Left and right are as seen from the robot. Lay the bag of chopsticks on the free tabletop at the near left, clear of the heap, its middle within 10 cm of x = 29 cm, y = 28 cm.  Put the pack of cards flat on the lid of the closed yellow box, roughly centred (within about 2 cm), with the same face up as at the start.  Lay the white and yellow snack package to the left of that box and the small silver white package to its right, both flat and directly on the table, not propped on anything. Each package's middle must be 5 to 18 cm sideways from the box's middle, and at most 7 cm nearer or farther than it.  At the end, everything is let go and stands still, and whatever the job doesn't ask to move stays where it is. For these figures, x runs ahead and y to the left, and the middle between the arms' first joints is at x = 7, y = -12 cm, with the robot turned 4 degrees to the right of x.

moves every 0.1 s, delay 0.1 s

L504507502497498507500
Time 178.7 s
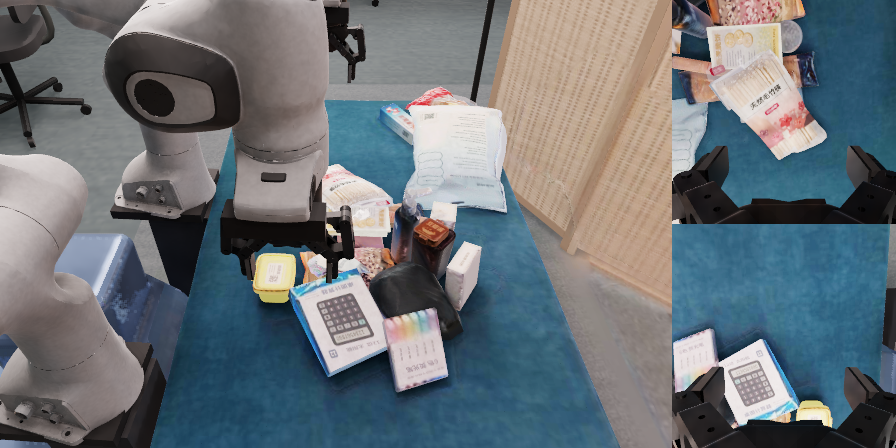C542 R481613352499600500400499502085e363529357 L487613475500600499400500506085e370528483

L507515505495496513500
L514527508490492525500
L520537511486489534500
L527545513484488541500
L533549515483487544500
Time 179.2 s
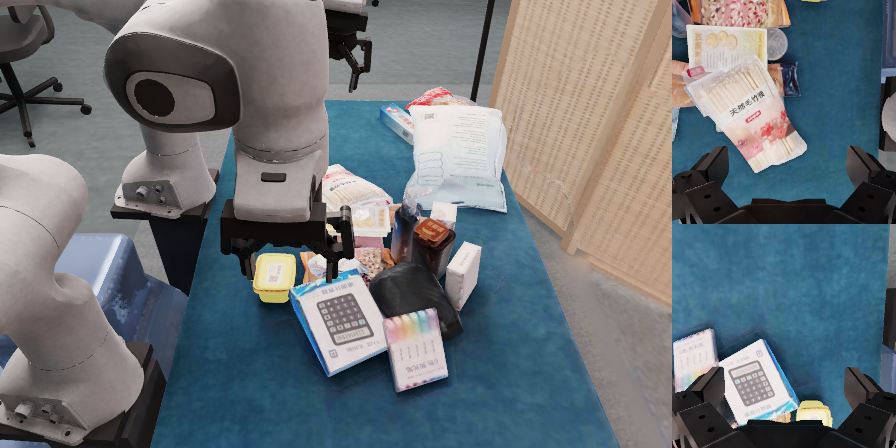C542 R481613352499600500400499502085e363529357 L488619477480597488402480499085e386524484

L536551515482488545500
L538551514481488545500
L538550514481488545500
L538550513481488544500
L535554513482490540500
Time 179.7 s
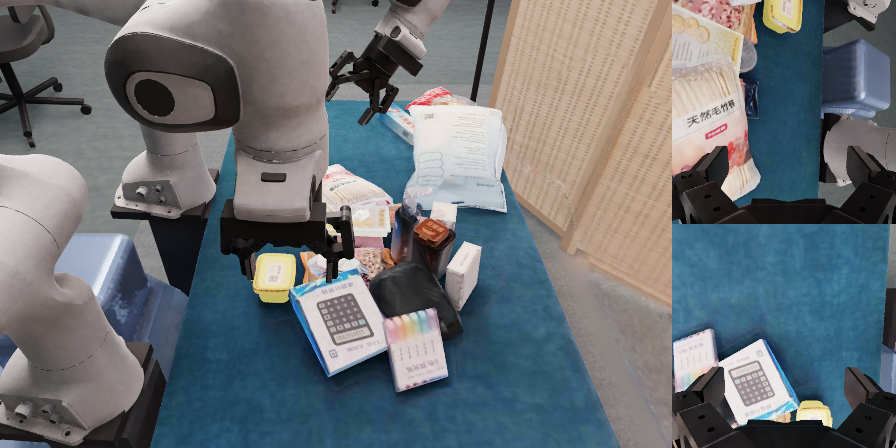C542 R481613352499600500400499502085e363529357 L496636482439569461427432492085e436528486

L533558512483491535500
L526562509488495523500
L521564506492498513500
L515552502495500506500
L511537498496500503500
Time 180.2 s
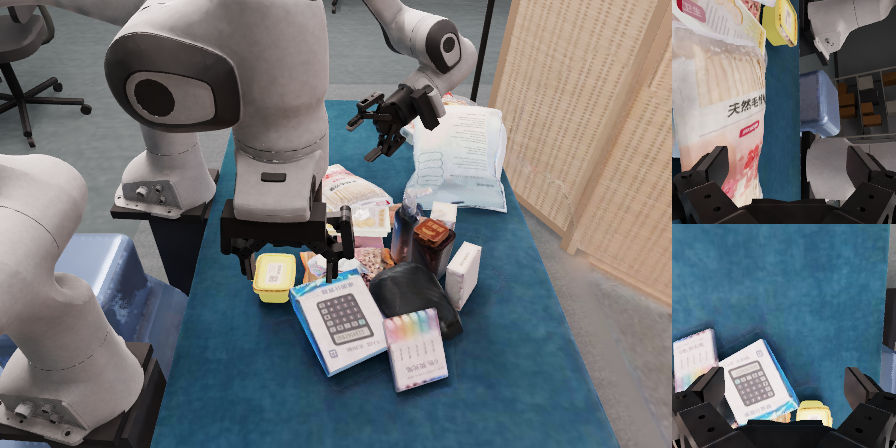C542 R481613352499600500400499502085e363529357 L503659487426539446455411497085e469553492

L509522498497500501500
L508514499497500500500
L506507499497500499500
L505504499497499499500
L504503499497499499500
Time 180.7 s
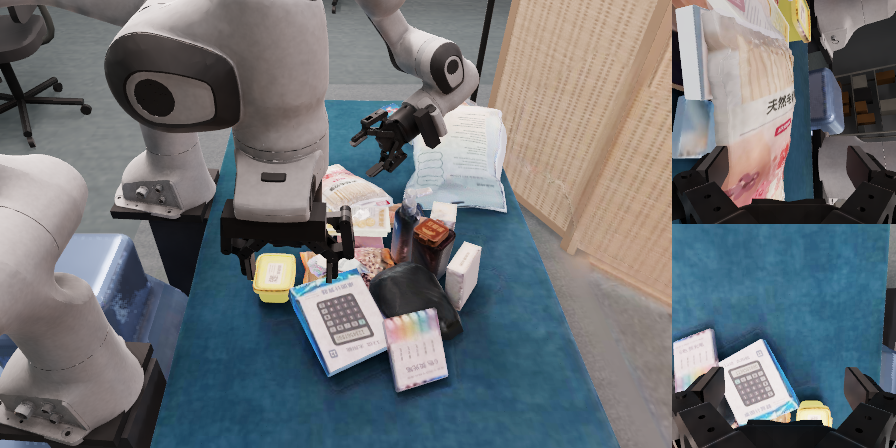C542 R481613352499600500400499502085e363529357 L505667486424537446457410498085e474561493

L503502499497499499500
L502503498497499499500
L502503498497499500500
L502503498
L501502499
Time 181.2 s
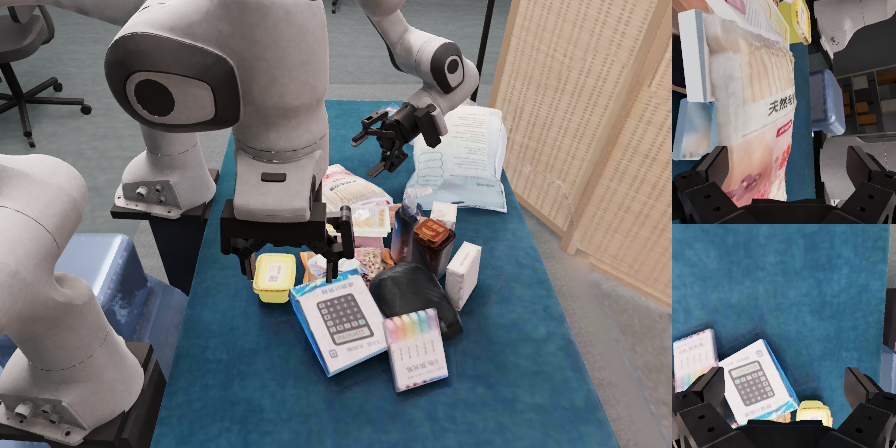C542 R481613352499600500400499502085e363529357 L505667486425537445456410499085e474562493

hold
hold
hold
L500498500
L500498500
hold
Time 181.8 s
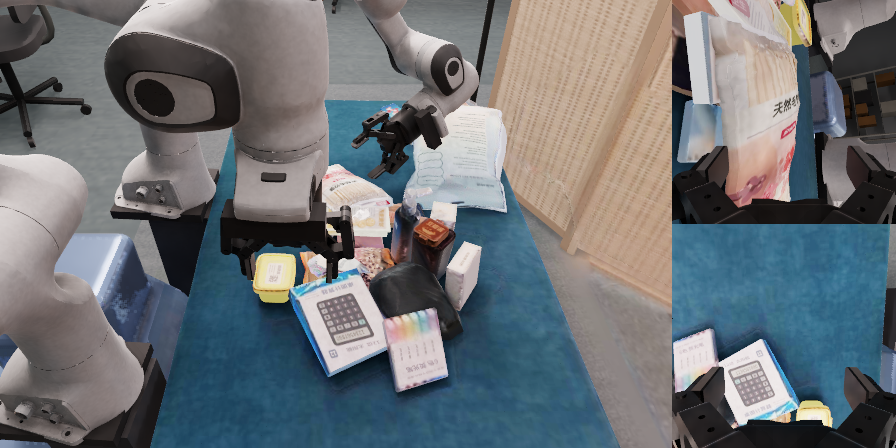C542 R481613352499600500400499502085e363529357 L506668486425536445456410500085e475563494

hold
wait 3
L494507496
L488515492
L482518487
L478519484
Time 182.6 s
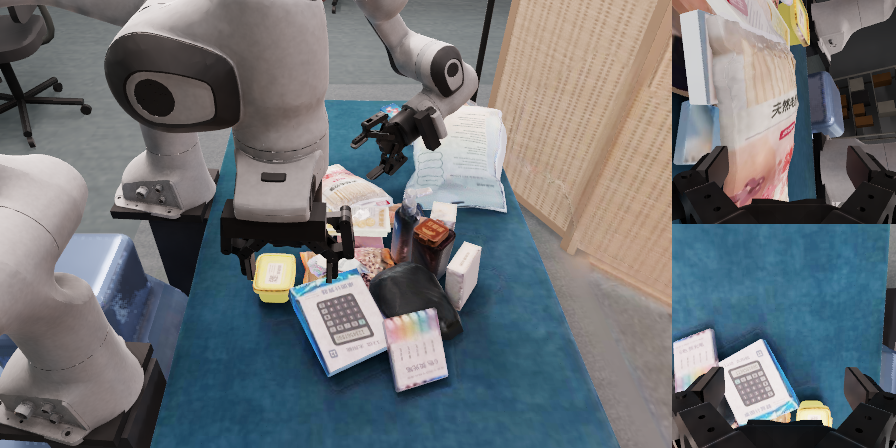C542 R481613352499600500400499502085e363529357 L504669485424535444458409501085e475563494

L480516485
L482512487501501497500
L487508490502501496500
L489505492502501496500
L492502495502500496500
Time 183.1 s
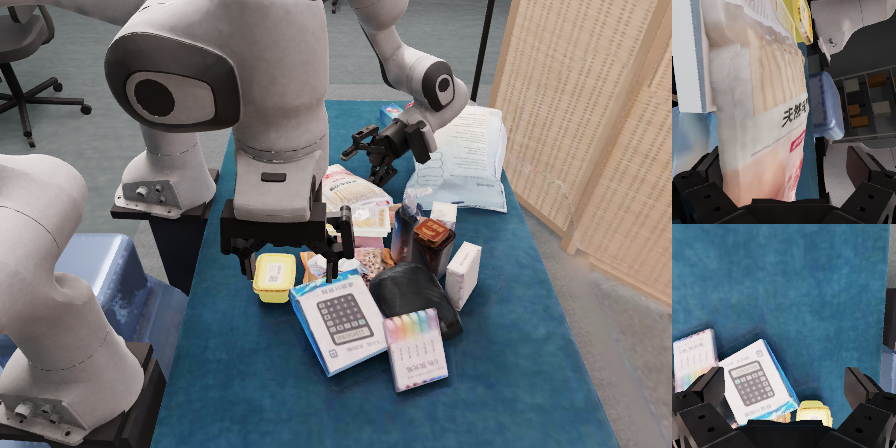C542 R481613352499600500400499502085e363529357 L499673481424533444459409502085e476563493

L494500496502500496500
L495500497502500496500
L495500497502500496500
L496500497502500496500
L496500497502500496500
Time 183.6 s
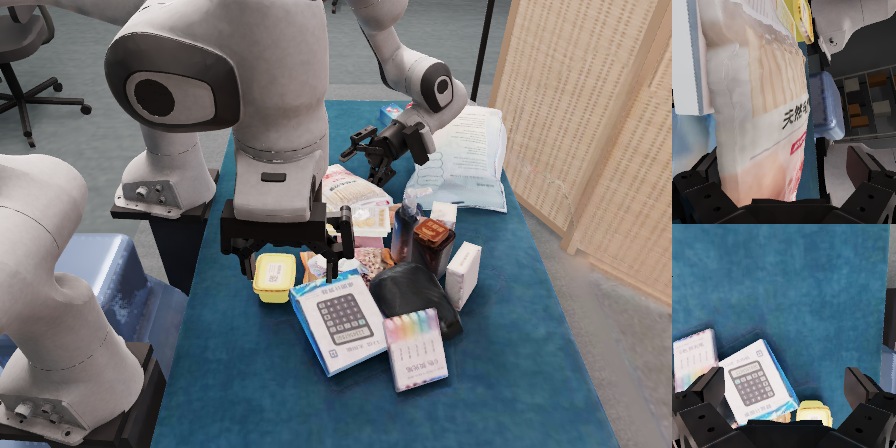C542 R481613352499600500400499502085e363529357 L499674481424533444459409502085e475563492

L496500497502500497500
L496499498
L496500499
L498501500
L499501501
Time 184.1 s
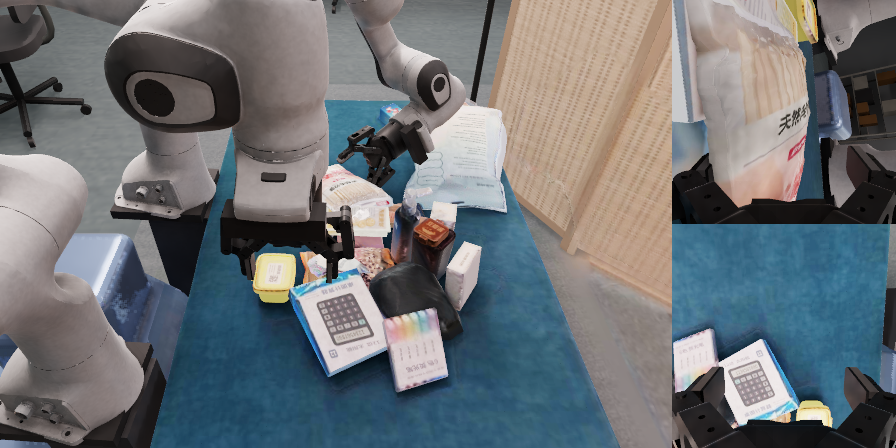C542 R481613352499600500400499502085e363529357 L498673480425536445456410501085e474560491

L500501502
L501501501
hold
hold
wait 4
L501500501500500500460
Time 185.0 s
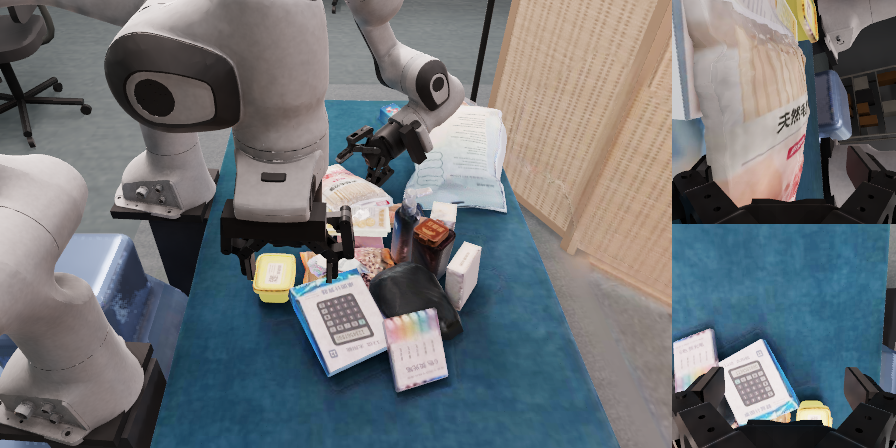C542 R481613352499600500400499502085e363529357 L497674480425537445456410500085e474559491

L501499501500500500460
L500498500500500500460
L500497500500500500460
L500496499500500500460
L499495499500500500460
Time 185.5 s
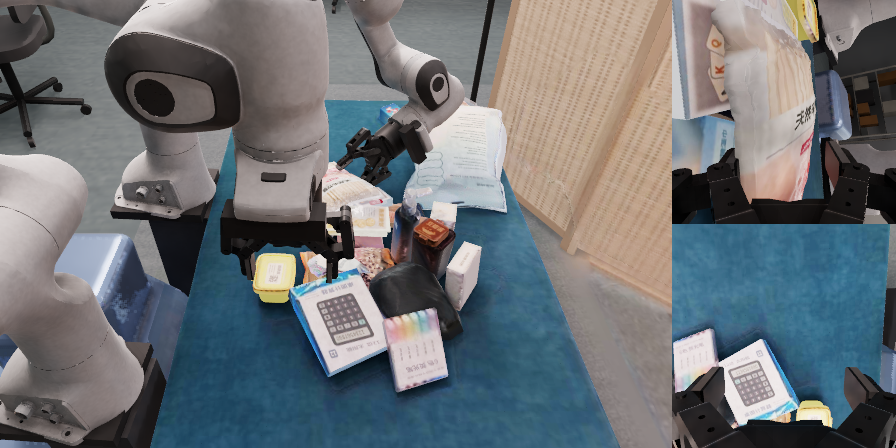C542 R481613352499600500400499502085e363529357 L497674480425537445456410500051e474559491

L499494499500500500460
L499493499500500500462
L499493499500500500470
L498493499500500500471
L498493499500500500471
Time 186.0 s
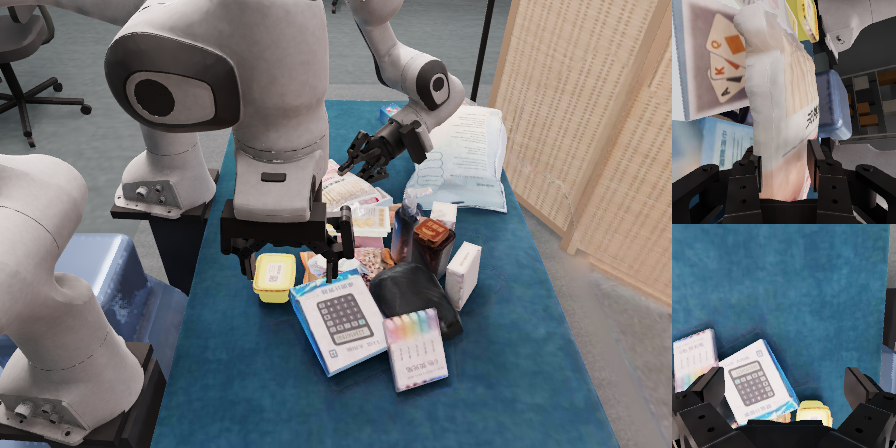C542 R481613352499600500400499502085e363529357 L497673480425537445456410500029e473559491

L498493499500500500471
L498493499
L497494500
L497496500
L497497500
L498499500
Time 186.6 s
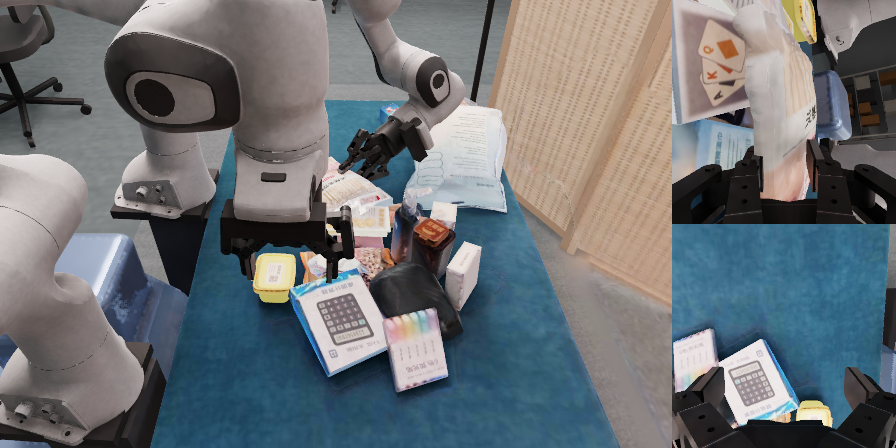C542 R481613352499600500400499502085e363529357 L497672480425537445455411500028e473558491

hold
hold
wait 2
R502503510499499500500 L500486500
R505506520499497500500 L500472501
R510512544498494499500 L495456508500501500490
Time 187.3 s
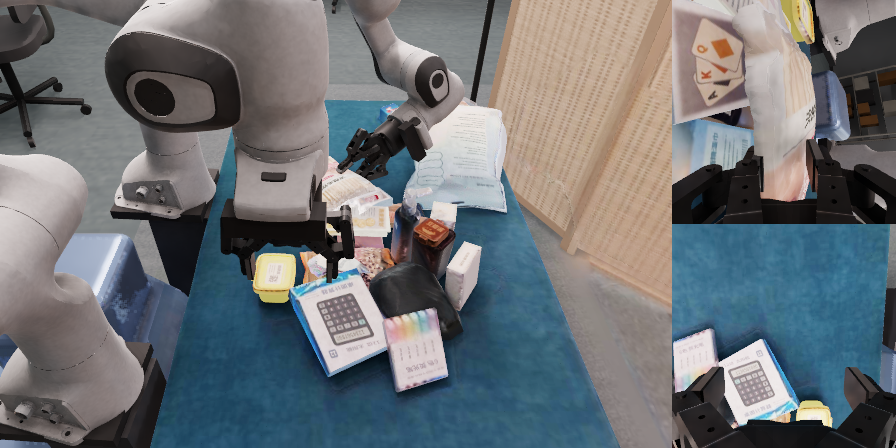C542 R481613352499600499400499502085e364529357 L497671480425537445456410501028e472557491

R515519565497492499500 L489445516502502500490
R519526584496489499500 L473455535507508498490
R520532594495488500500 L460469551511514495490
R522534598495487500500 L449486561513518493490
R524533599495487501500 L445499565513521491490
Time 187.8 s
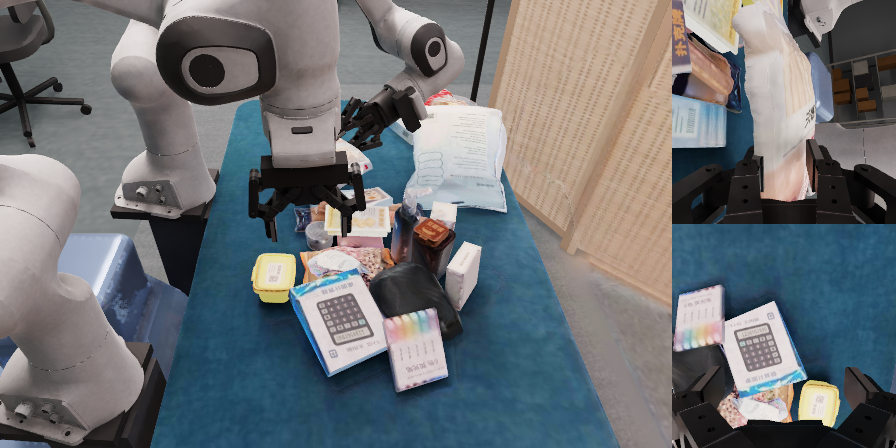C542 R486619377503600494401502488085e371526358 L490656490421540453455411499028e464547491

R527532600496488501500 L444506566513523490490
R529532601496488502500 L444508566513524490490
R530532601495488502500 L447512563513524490490
R532533601494487501500 L449516561512523489490
R532534603495487501500 L461529547509517491490
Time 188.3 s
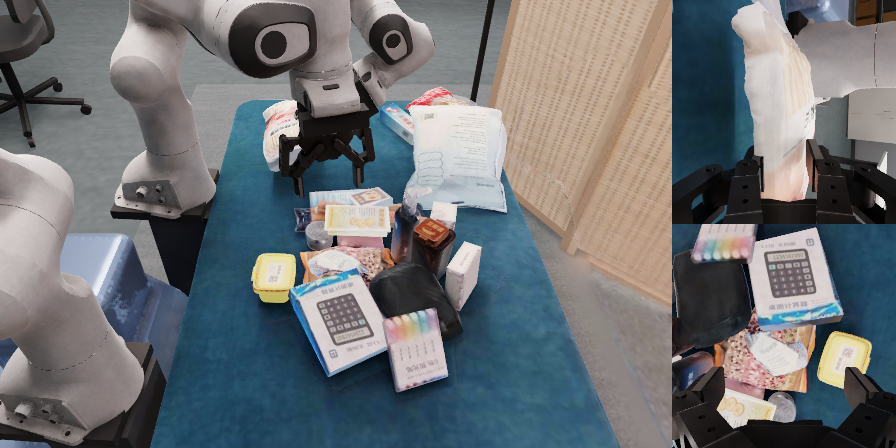C542 R492628414507599487404503471085e393522364 L470658515416552484447415497028e452536490

R532535604495487501500 L472540534505512493490
R534541600496488502500 L485542520502508495490
R535547594496490502500 L495540513501506497490
R537558577497494503500 L501533510501504499490
R539567563497498503500 L505527510500504499490
